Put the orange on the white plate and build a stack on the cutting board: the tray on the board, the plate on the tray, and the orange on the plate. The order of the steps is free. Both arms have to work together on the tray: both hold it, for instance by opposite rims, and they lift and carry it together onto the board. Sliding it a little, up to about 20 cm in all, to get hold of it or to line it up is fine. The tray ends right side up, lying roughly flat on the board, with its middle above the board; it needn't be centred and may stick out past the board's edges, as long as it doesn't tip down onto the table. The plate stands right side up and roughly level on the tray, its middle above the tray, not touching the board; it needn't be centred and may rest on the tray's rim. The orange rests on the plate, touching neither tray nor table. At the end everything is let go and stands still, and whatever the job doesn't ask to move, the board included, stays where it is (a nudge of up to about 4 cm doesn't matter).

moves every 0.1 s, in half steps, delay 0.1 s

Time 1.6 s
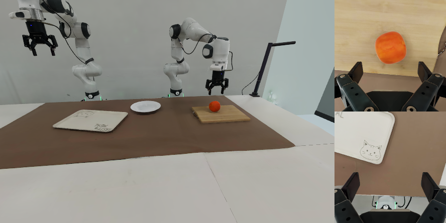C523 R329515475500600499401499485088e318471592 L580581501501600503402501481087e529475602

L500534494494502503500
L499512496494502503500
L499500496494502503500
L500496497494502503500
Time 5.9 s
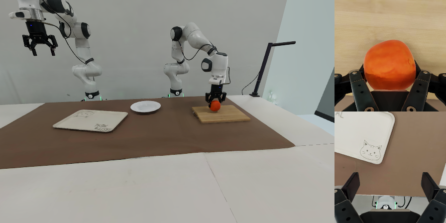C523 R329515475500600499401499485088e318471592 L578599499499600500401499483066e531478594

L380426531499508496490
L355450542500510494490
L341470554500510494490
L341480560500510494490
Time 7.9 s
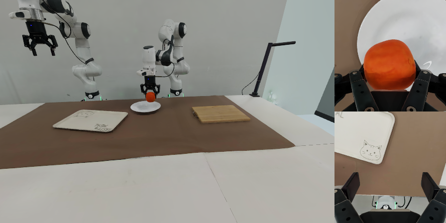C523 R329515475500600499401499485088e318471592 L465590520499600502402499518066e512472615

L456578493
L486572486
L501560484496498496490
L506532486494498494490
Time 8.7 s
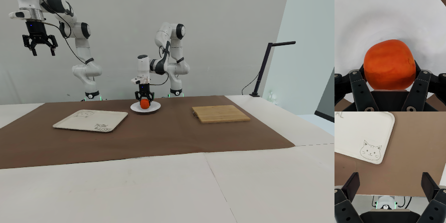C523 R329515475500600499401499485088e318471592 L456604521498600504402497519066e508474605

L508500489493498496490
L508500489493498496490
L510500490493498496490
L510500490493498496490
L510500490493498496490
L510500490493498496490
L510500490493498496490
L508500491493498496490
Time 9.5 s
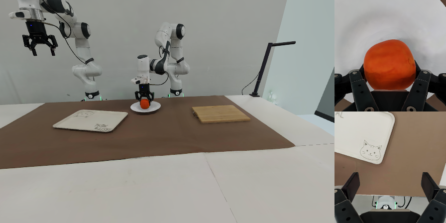C523 R329515475500600499401499485088e318471592 L456604521498600503402498519066e508474605

L508502494494498497490
L508502500
L509502503
L507502504
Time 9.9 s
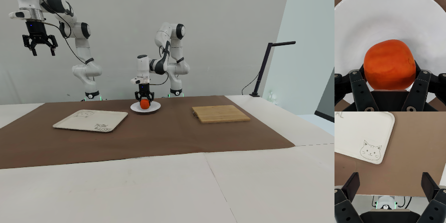C523 R329515475500600499401499485088e318471592 L456604519499600500402499519066e508474605

L507502504
L506502506
L506502506
L506502506
L506502506
L506502506
L506502506
L506500506501500499521
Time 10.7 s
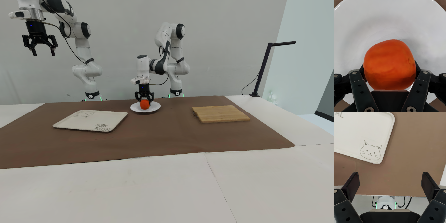C523 R329515475500600499401499485088e318471592 L456604519499600500402499519066e508474605

L506500506501500499521
L506500506501500499521
L504500504501500499516
L500496503
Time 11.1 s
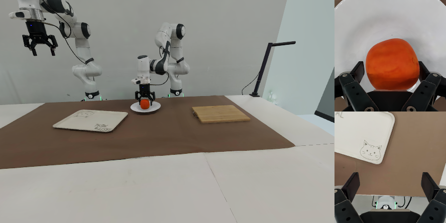C523 R329515475500600499401499485088e318471592 L457604519500600500402500518085e508474605

L496494501
L496494501
L496494501
L496494501
L496494501
L496494501
L496494501
L496470501501500504500
L496446501501502507500
L496418501503502511500
L496396504506504514500
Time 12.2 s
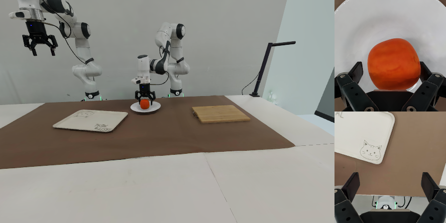C523 R329515475500600499401499485088e318471592 L457603519500600500402500518087e509474606

L511394500510508524494
L525402497512510531494
L548434485515512542485
L565464477515514548490
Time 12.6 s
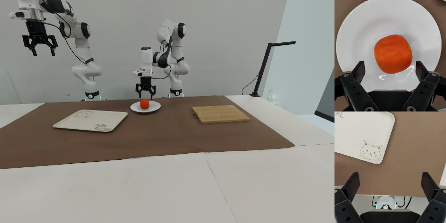C523 R329515475500600499401499485088e318471592 L459590518490599503402490520081e511472613

L572488470516514552481
L572498467515516554489
L566504464515516554480
L559504457515516554489
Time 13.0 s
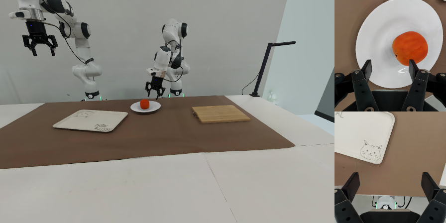C523 R329515475500600499401499485088e318471592 L472588515469594512408467523062e515472612

L555506450515516556481
L553506443513514558489
L549514442513514558482
L546522442512514559491
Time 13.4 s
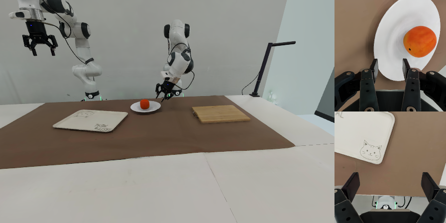C523 R329515475500600499401499485088e318471592 L484589512449583523420445523042e518475601

L524516450506510545492
L507526456505510541500
L491528463500508537500
L484526470500508537500
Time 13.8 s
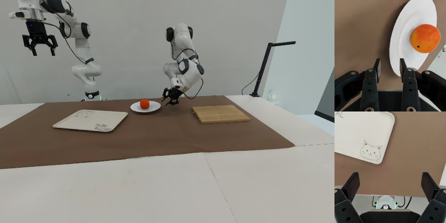C523 R329515475500600499401499485088e318471592 L491595508437571531432430522033e522481587

L487520470499506533500
L487514473497504528500
L487508473495502526500
L483504475493500524500
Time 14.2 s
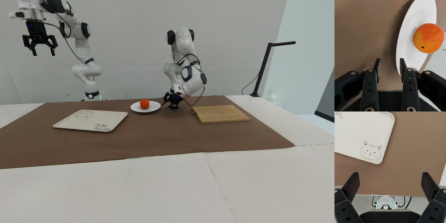C523 R329515475500600499401499485088e318471592 L491601508432564535439423521033e523486580

L483502478495500523500
L483500478495500523500
L483502478495500523500
L484500476493500521500
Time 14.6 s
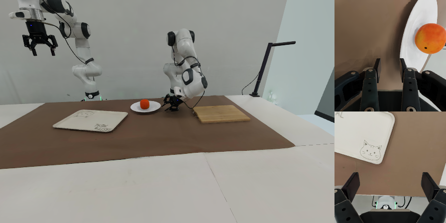C523 R329515475500600499401499485088e318471592 L490604508430561537442421521033e524488577

L484496476493500518500
L484490476493500518500
L484484476492498517500
L484484476492498517500
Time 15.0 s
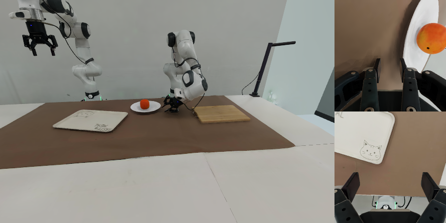C523 R329515475500600499401499485088e318471592 L490605508429560537444420520033e524490575

L484484476492498517500
L486484478492498517500
L486484478492498517500
L486484478492498517500
L486484478492498517500
L486484478492498517500
L488488480493500513500
L494494486496500507500
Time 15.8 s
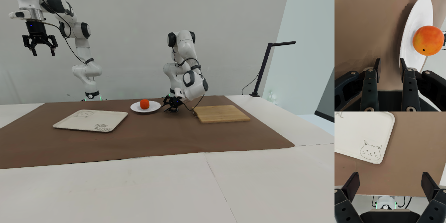C523 R329515475500600499401499485088e318471592 L489604507426557535447418522033e525490575

L497498492
L496498496
L494498497
L496498499
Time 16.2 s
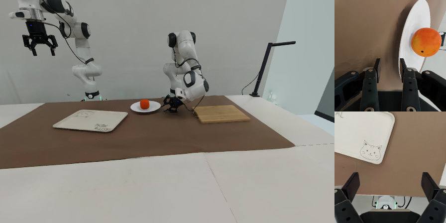C523 R329515475500600499401499485088e318471592 L489603505425556535449417523033e525490574

L497498497
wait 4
L480500509
L465502516
L466504517
L463506523
L468508524
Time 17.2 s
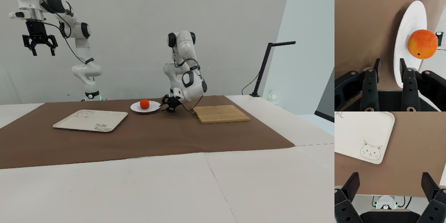C523 R329515475500600499401499485088e318471592 L485603506424554536451416523033e525490574

L469508523
L472506523
L480504520497498494500
L483502520497496494500
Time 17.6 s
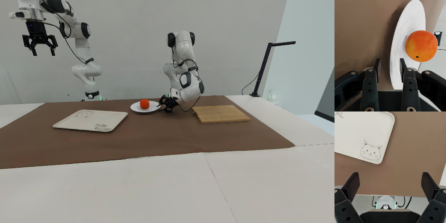C523 R329515475500600499401499485088e318471592 L481604507424553537452415523033e524490574

L483500520497496494500
L482498521497496494500
L480498523497498494500
L483496520496498493500
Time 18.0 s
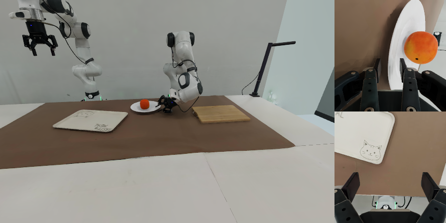C523 R329515475500600499401499485088e318471592 L479604508423553537452415522033e523490574

L489496517496496493500
L495496517496496493500
L497496517496496493500
L499496516497496494500
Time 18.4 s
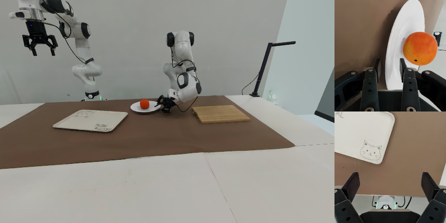C523 R329515475500600499401499485088e318471592 L477604509424553537452415523033e523490575

L499496516497496494500
L497496514497496494500
L499498516497496494500
L499498516497496494500
L499498516497498494500
L500496514496498493500
L500496514496498493500
L500496514496498493500
L500498514496498493500
L500498514496498493500
L499498516497498494486
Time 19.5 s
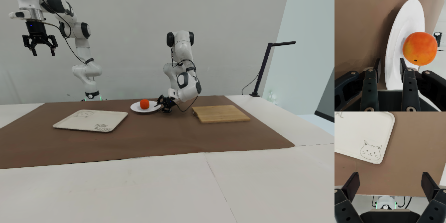C523 R329515475500600499401499485088e318471592 L477604509424553536452416523033e522490575

L500500514499498496486
L499502513499498496477
L500504511499498496490
L499502510499498496481
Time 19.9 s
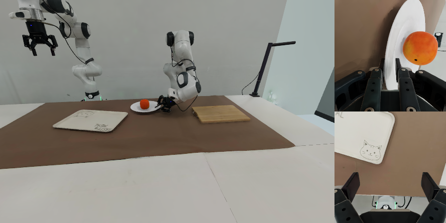C523 R329515475500600499401499485088e318471592 L477604509424554535451416523015e522489576

L497502511499498496488
L497502511499498496488
L497502511499498496488
L497496511504498507490
L497492511510498518490
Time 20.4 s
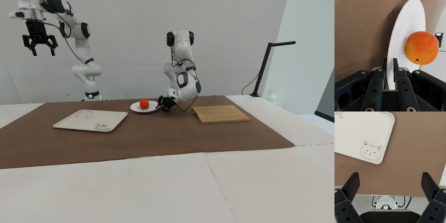C523 R329515475500600499401499485088e318471592 L477604509424554535451416523012e523489576

L497482511516500532490
L499478510520500542490
L501468501522502546490
L503460494522502546492
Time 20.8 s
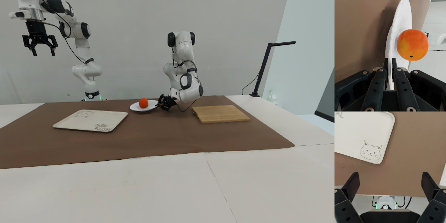C523 R329515475500600499401499485088e318471592 L476600512416540537463409516007e525491574

L493446485514502534493
L483428478510502524494
L459432465506500514494
L437442458504498507494
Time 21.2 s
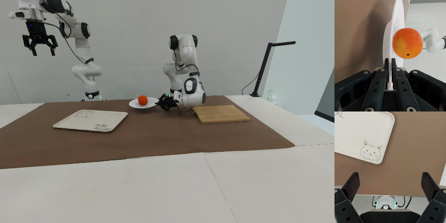C523 R329515475500600499401499485088e318471592 L475595511411525539477403511006e528495570

L423458456506494506494
L416472454507494501494
L415482453507492501494
L415488450506492500494
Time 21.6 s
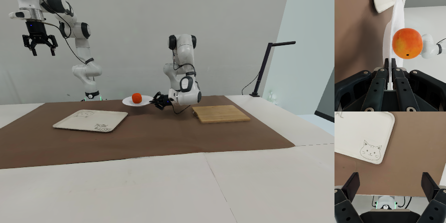C523 R329515475500600499401499485088e318471592 L465590505410523536480403511006e526495569

L416490446507492501494
L417492444507492501494
L416494443507492501494
L416494443507492501494
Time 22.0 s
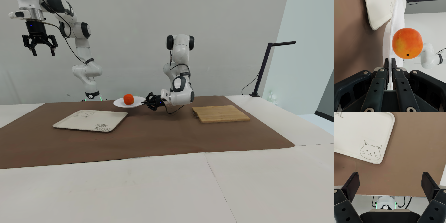C523 R329515475500600499401499485088e318471592 L453590499408524532479403511006e522496568

L415494441509492503494
L415492441509492503494
L413492440509492503494
L413492440507492501494
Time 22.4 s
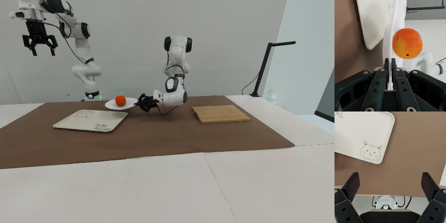C523 R329515475500600499401499485088e318471592 L441590492407524528478403509006e518499566

L412492439506492503494
L412492439506492503494
L412492439507492504494
L412492439507492504494
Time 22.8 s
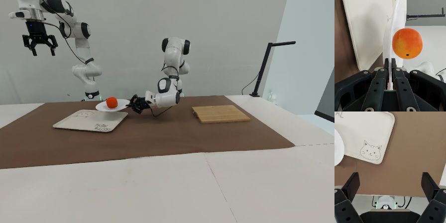C523 R329515475500600499401499485088e318471592 L428590486406524524477403508006e514502563

L410492437507492504494
L410492437507492504494
L409492436507492504494
L407490437507492504494
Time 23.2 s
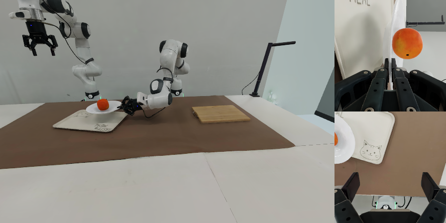C523 R329515475500600499401499485088e318471592 L416590479405524521477403507006e509507560

L409498436507492504494
L412504439506492506494
L434504450506494506494
L457520464504496499494
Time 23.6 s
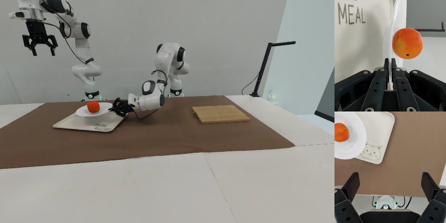C523 R329515475500600499401499485088e318471592 L405591473405524517476403506006e505513558

L476530473504498493494
L487528479503498491494
L491530486501500479494
L493530490498502470494
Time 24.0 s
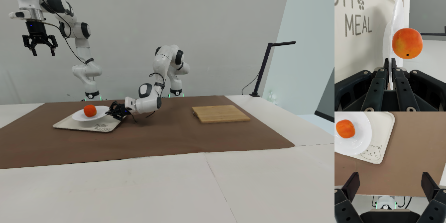C523 R329515475500600499401499485088e318471592 L401596470405527515474404505006e502517556

L493524493498502467494
L493520493497502466494
L496522496497502466494
L499532499497502463494
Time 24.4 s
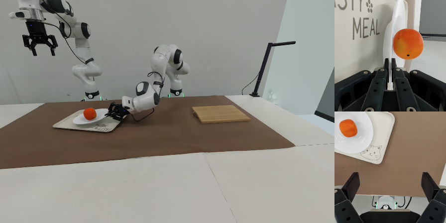C523 R329515475500600499401499485088e318471592 L401598469408537515464407507006e499516557

L501540499497500463494
L503552500497500460494
L503558500495500456493
L503556503497500463493
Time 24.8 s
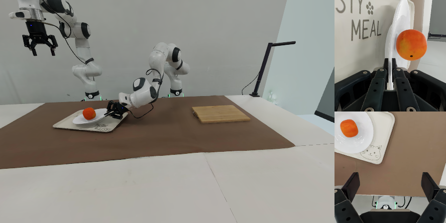C523 R329515475500600499401499485088e318471592 L401598468413547514454412508008e497514559

L500548503497502472492
L500542506500502480491
L499542507501502482491
L499542507501502482491
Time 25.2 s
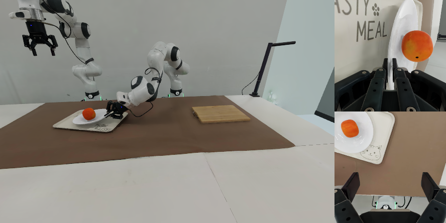C523 R329515475500600499401499485088e318471592 L401599468416553513448415510009e495513560

L499542507500502483491
L499542507501502484491
L499542507501502484491
L499542507501502484490
L499542507501502484490
L499542507501502484490
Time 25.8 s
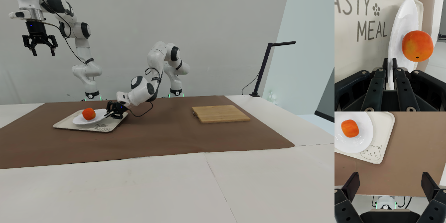C523 R329515475500600499401499485088e318471592 L401599468417554513447416510009e495513560

L499538507500502486490
L497536506501502487490
L496534507501502487490
L496534507501502487490
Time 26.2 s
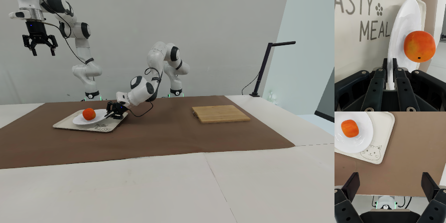C523 R329515475500600499401499485088e318471592 L401600468418555513446417510010e494513561

L496532507501502490490
L496532507501502490490
L496532507501502490490
L496532507501502490490
L496532507501502490490
L496530507501502490490
L496528507500502492490
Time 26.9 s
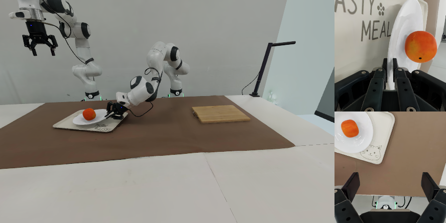C523 R329515475500600499401499485088e318471592 L401601468418556512445417509010e494513561

L494526506501502493490
L494526506501502493490
L494524506501502493490
L494524506501502493490
L493524507501502493490
L493524507501502493490
L493522507501502493490
L493522507503502494490
L493522507501502496490
L493522507
L493522507
L493520507
L493520507
L493520507
L493520507
L493520507
L493520507
L493520507
R500524500500504494495 L493510507
R501548499500506489495 L493502507
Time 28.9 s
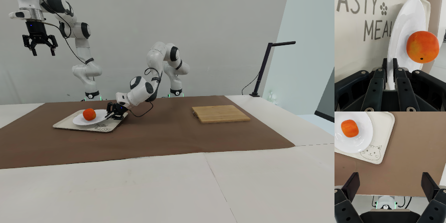C523 R329515475500600499401499485088e318471592 L402602468419557512443418509011e494513561

R500574497500510480489 L493500507501502496514
R501590499501512476494 L493498507
R500596503500514475488 L496496507501502496509
R500594508498514473494 L499494504501502496506
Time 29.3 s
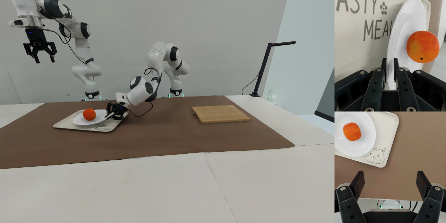C523 R329525473507600500401507488077e317471592 L401602468419558513443418510019e494513561

R503592511498512473488 L520476497
R503590514497512472494 L540462491
R503588514495510473488 L561452492500500492506
R502586513495510473494 L576444499498502484506
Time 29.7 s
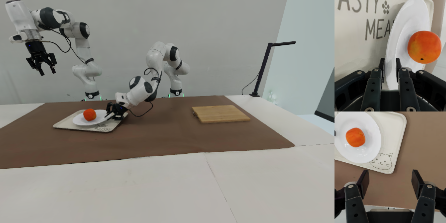C523 R329539472519598500402519496064e316471592 L402602468421560512441420510020e493512561

R502586513497510475488 L582450513498502473506
R502586513497510475494 L582458527498502465500
R502586510495510473489 L580470539498500459500
R501588507495510473494 L575476540498498456500
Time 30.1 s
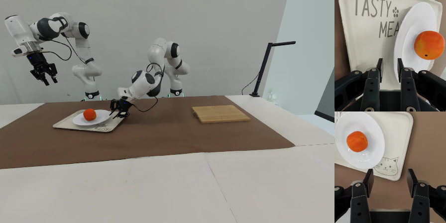C523 R329553473530595498405530501052e315471593 L413599466430571511431429513026e495507564

R501590504497512475489 L573488540497498455500
R500592500497512475493 L571498536494498455500
R500594497498512476488 L558516529495498462500
R500596494498510476494 L544532524497496472500
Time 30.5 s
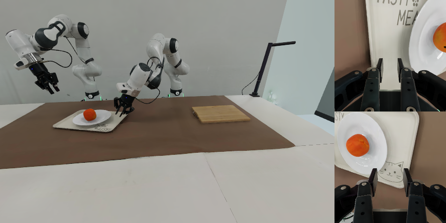C523 R329565474542591496409542507040e314471591 L421599470448585509416448515026e493501570

R499596493498510479490 L531526517500496483500
R499596493497508480500 L524514512501496490500
R499596493497508483493 L521500507503498494500
R497592494497506486500 L520494503
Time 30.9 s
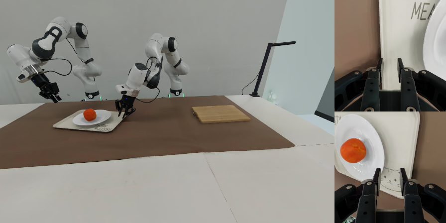C523 R330581473552585493416552512030e314473585 L424603472456590507412455515026e491500572

R497568494497504492500 L518492504
R497558494497502494500 L516492504
R500550494496502496500 L514492506
R499546496496502496500 L514492506
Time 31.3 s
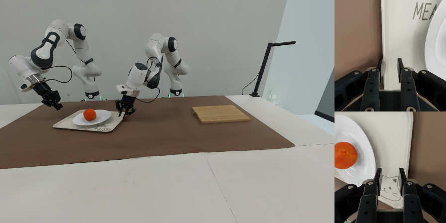C523 R329590473554584493417555513028e315475579 L424603472456590507412456515026e491500572

R500542497 L514492506
R500538497 L514492506
R500534497 L514492506
R501530496 L511490506
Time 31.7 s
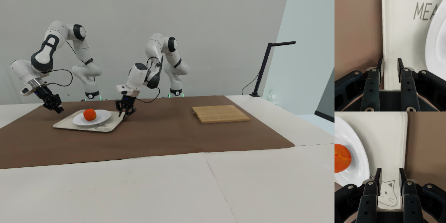C523 R329596473555583492418555514028e315476576 L424603472457590507411456515026e491500572

R501528496 L510490507
R501526496 L507490507
R503526497 L506492508
R503522497 L504492510
